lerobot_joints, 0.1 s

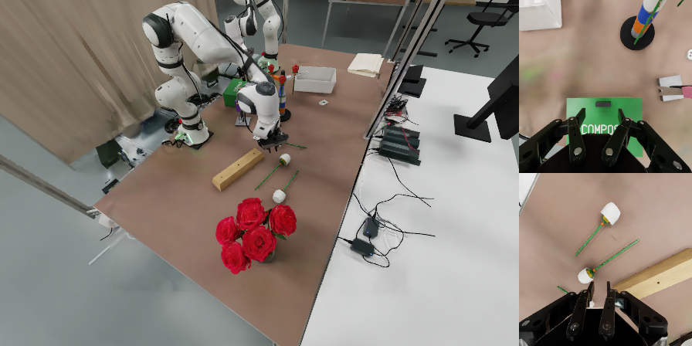R joints -10 10 7 -123 9 134 37, 565 -534 177, 2 12 -99, -73 -68 -10, 31. L joints 12 -27 -99 -128 -20 129 -87, 57 10 181, 18 4 -98, 24 -97 0, 70. Camera 871 -1132 882, -33 50 -80, 86 50 -5
{"right_j1.pos": -10.3, "right_j2.pos": 9.8, "right_j3.pos": 6.6, "right_j4.pos": -123.3, "right_j5.pos": 8.8, "right_j6.pos": 134.1, "right_j7.pos": 37.5, "right_grip.pos": 35, "left_j1.pos": 11.6, "left_j2.pos": -26.6, "left_j3.pos": -98.8, "left_j4.pos": -128.5, "left_j5.pos": -20.2, "left_j6.pos": 128.9, "left_j7.pos": -86.7, "left_grip.pos": 80}

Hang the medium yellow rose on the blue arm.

{"right_j1.pos": -10.5, "right_j2.pos": 25.9, "right_j3.pos": 3.9, "right_j4.pos": -106.4, "right_j5.pos": 12.9, "right_j6.pos": 131.3, "right_j7.pos": 56.9, "right_grip.pos": 35, "left_j1.pos": 11.6, "left_j2.pos": -26.6, "left_j3.pos": -98.8, "left_j4.pos": -128.5, "left_j5.pos": -20.2, "left_j6.pos": 128.9, "left_j7.pos": -86.7, "left_grip.pos": 80}
